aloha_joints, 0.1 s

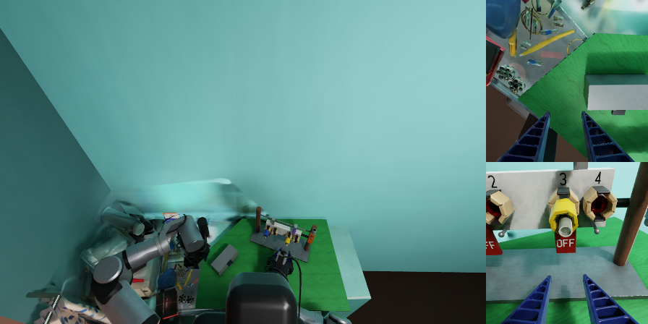R joints -25 -27 60 -108 48 90 0, 442 -178 132, 91 -35 -23, -36 -93 0, 39. L joints -80 76 -63 -114 95 88 -21, 339 215 222, 2 3 -100, 78 -63 0, 40. Camera -65 0 1267, 71 3 -71, 2 -100 -2
[-1.401, 1.321, -1.102, -1.991, 1.663, 1.533, -0.364, 0.38, -0.440, -0.473, 1.048, -1.893, 0.844, 1.574, -0.002, 0.38]

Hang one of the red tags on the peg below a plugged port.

[-1.401, 1.321, -1.102, -1.991, 1.663, 1.533, -0.364, 0.38, -0.456, -0.476, 1.034, -1.892, 0.825, 1.570, -0.013, 0.39]
